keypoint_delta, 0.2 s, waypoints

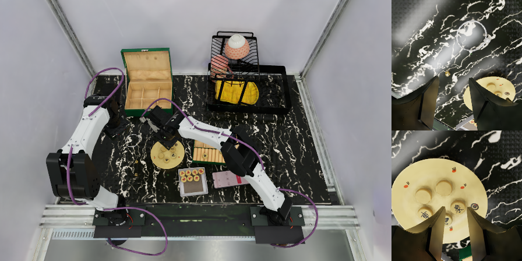R -133 901 459, -35 90 25, 58 0 82, 31. L -321 813 459, -25 94 22, 68 1 74, 43. Camera 950, -1 86 51, 100 1 0

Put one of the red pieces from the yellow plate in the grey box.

R542468476470478519464481512 L517506494502500496505500511
